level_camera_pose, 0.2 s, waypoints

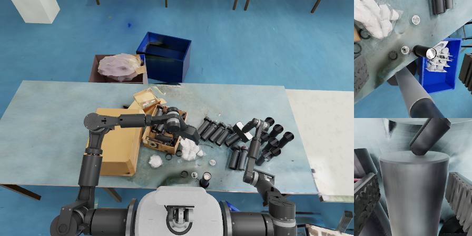R 489 1394 744, -10 98 15, 57 18 -80, 58. L 104 1038 530, 37 93 -2, 79 -33 -52, 80. Camera 1436, 2 84 55, 100 -3 0
R622849436490598515557518420058 L526759383537593498579467448080

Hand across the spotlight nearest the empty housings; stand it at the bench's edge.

R622851436490598514558517420058
